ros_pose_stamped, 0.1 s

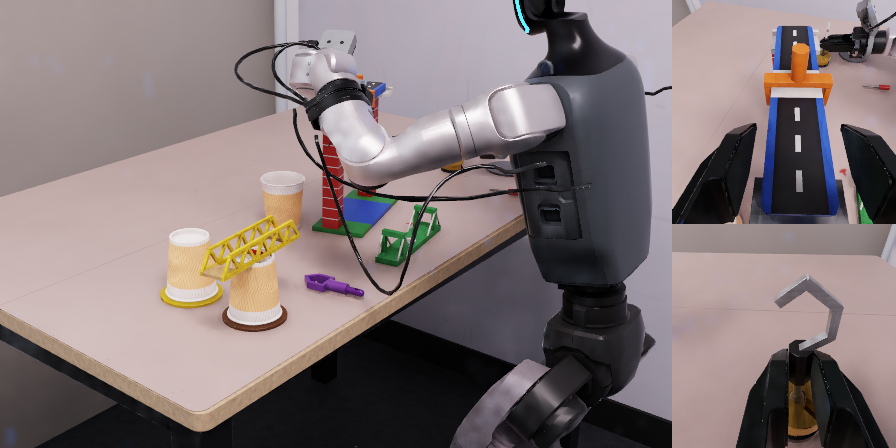R 348 -323 58, 99 3 -17, 3 -100 0, 13. L 338 17 202, 24 -87 -42, -96 -27 2, 56. Camera -489 1169 564, 55 -75 -37, -80 -60 1
right_pose: {position: {x: 0.3479, y: -0.3235, z: 0.0580}, orientation: {x: -0.764, y: -0.014, z: -0.644, w: 0.010}}
right_gripper: {position: 0.0127}
left_pose: {position: {x: 0.3384, y: 0.0174, z: 0.2015}, orientation: {x: 0.675, y: -0.506, z: 0.423, w: 0.331}}
left_gripper: {position: 0.0558}

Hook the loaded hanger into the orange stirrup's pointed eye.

right_pose: {position: {x: 0.3494, y: -0.3208, z: 0.0569}, orientation: {x: -0.766, y: -0.015, z: -0.642, w: 0.015}}
right_gripper: {position: 0.0000}
left_pose: {position: {x: 0.3386, y: 0.0176, z: 0.2014}, orientation: {x: 0.675, y: -0.505, z: 0.423, w: 0.331}}
left_gripper: {position: 0.0569}
